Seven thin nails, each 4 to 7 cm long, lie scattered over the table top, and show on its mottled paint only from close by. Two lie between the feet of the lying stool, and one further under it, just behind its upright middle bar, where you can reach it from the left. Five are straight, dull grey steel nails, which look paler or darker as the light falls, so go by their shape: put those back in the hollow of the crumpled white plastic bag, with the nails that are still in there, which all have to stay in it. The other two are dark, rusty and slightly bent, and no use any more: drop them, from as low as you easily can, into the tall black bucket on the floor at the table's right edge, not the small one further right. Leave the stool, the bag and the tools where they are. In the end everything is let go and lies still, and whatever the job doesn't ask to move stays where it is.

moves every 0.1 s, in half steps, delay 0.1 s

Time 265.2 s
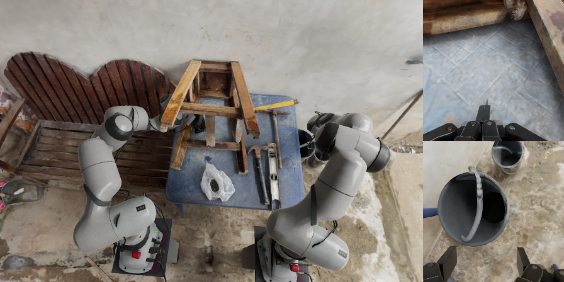C562 R668815413505598519542515411070e616671334 L499821433563577489483500401001e406701357

L478430499
L489442491
L504456486497498494499
L516466484497498494499
L517474487497498494499
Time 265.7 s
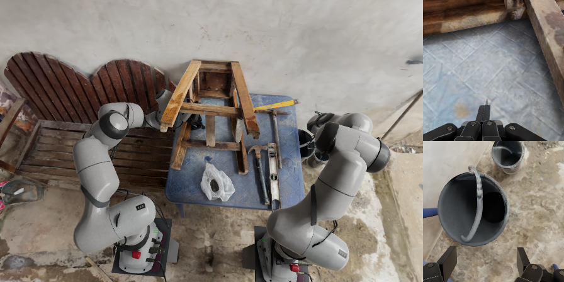C562 R668815413505598519542515411070e616671334 L495814434563577489483500401001e404696356

L511482493
L504490500
L500496504
L499500506
L499502506
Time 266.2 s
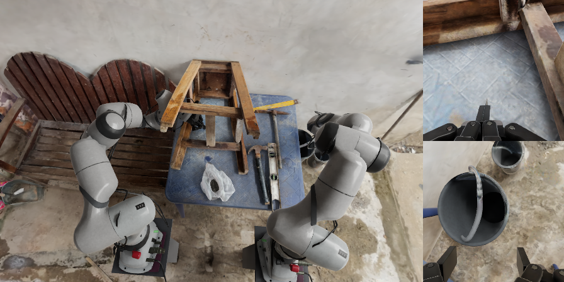C562 R668815413505598519542515411070e616671334 L497812432565576489484499401001e402695356

L501502505
L501502505
L501502505
L501502505
L501502505
L501502505
L501502505
L497496494505500496499
L491490483507502492499
L481476457512504484499
L472466433517506478499
L466456414520506477499
